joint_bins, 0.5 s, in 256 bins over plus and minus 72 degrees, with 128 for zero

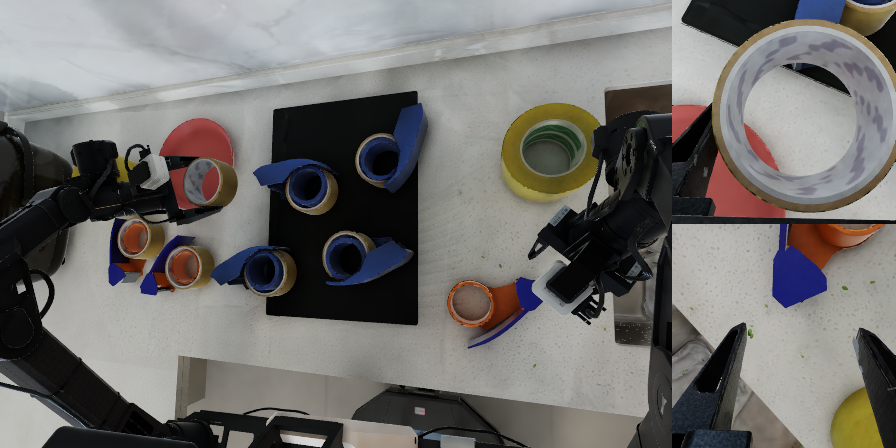R joints -7 110 -81 66 21 -146, 271 -301 119, -36 35 -87, 70 71 0, 65. L joints 7 116 -86 26 -48 68, 444 255 118, 24 -70 -67, -94 -34 2, 91. Camera 277 -211 719, 12 34 -93, -3 -94 -34

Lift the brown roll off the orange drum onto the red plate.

128 128 128 128 128 128 167 143 155 90 136 127 122 127
